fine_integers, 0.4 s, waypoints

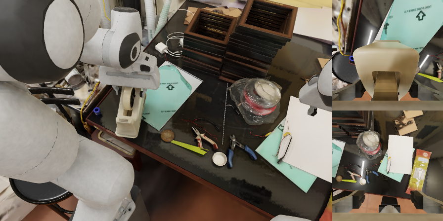R 333 -258 318, 1 2 -100, -1 -100 -2, 78. L 322 312 161, -28 -5 -96, 24 -97 -2, 68. Camera -98 22 833, 50 19 -85, 35 -94 0
33253,-25848,31793,-31231,213,-200,7760,32209,31191,16065,30689,3712,-4434,6770

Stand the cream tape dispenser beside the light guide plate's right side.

33253,-25847,31791,-31231,214,-200,7760,37796,25916,15887,30947,1456,-4362,2750
